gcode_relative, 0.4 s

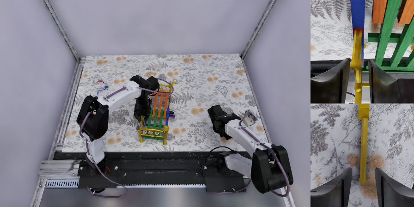R 175 -371 57, 24 -72 -65, -95 -31 -2, 32. L 227 91 95, -5 1 -100, -12 -99 -1, 25. Camera -180 10 949, 51 2 -86, 0 -100 -2

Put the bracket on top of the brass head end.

T1 G91 G1 X0.0 Y0.0 Z0.0 A0.0 B0.0 C0.0 S31.9
T2 G91 G1 X-5.8 Y4.2 Z23.2 A1.1 B1.3 C-0.2 S26.0
